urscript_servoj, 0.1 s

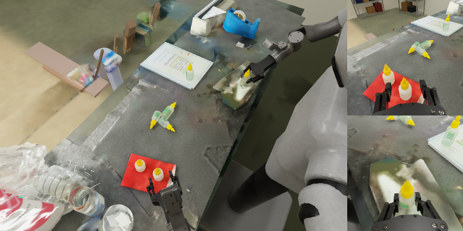R joints 23 103 -76 -104 61 -34 36, 289 -299 52, 43 78 -46, 88 -48 1, 30. L joints -53 117 97 -126 -71 -26 -21, 328 304 131, 77 -56 -31, -59 -81 0, 56. Camera 201 427 761, 30 -44 -84, -83 -56 0
servoj([0.4092, 1.7899, -1.3343, -1.8219, 1.0721, -0.5878, 0.6298]) # right
rq_move(148) # right
servoj([-0.9164, 2.0447, 1.6972, -2.1935, -1.2341, -0.4579, -0.3660]) # left
rq_move(58) # left

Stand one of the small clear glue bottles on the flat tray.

servoj([0.4042, 1.7701, -1.3398, -1.8064, 1.0618, -0.5935, 0.6221]) # right
rq_move(203) # right
rq_move(56) # left
